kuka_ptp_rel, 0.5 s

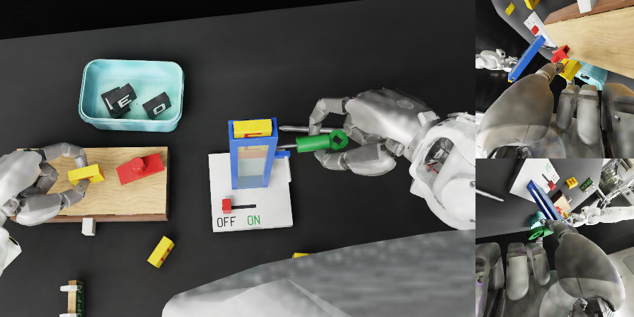R joints 94 -58 -30 109 -74 -26 -14, 415 -96 178, 5 61 -79, -100 8 0, 15, tips -42 -84 194, -42 -109 196, -24 -79 96, -4 -83 91, 16 -88 80. L joints 34 -55 39 75 -87 -5 21, 451 243 102, 11 -72 -68, 99 15 0, 13, tips -41 83 193, -41 105 194, -25 76 99, -5 79 94, 14 82 84. Camera 191 54 871, 31 -5 -95, -17 -99 0

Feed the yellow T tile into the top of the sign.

R: PTP_REL {A1 -3.84, A2 2.55, A3 -0.19, A4 -4.21, A5 -0.56, A6 -2.75, A7 1.98}
R: GRIP(9.6)
L: PTP_REL {A1 -0.04, A2 -0.02, A3 0.00, A4 0.05, A5 -0.01, A6 -0.03, A7 -0.05}
L: GRIP(8.4)
